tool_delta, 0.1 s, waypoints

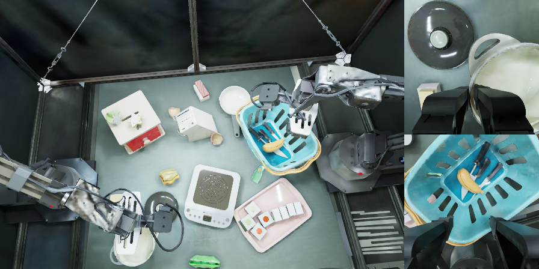R 245 675 306, -1 100 1, 26 -1 97, 44. L -204 789 47, 0 100 0, 0 0 -100, 1. Camera 878, -2 93 38, 100 2 0

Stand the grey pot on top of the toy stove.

R500500500500501500501 L538472474501499499499
